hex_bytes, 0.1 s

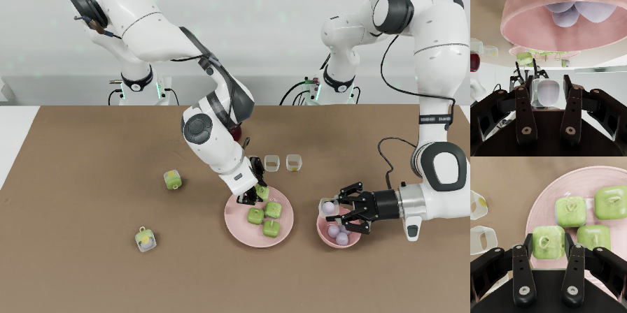R 94 820 476, 48 88 7, -29 23 -93, 45. L 268 771 394, -91 41 8, -9 0 -100, 44. Camera 880, 2 81 59, 100 -2 0

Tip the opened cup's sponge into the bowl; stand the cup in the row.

7F5807817800800800C4F80B82A7D87F37FC7F8C55
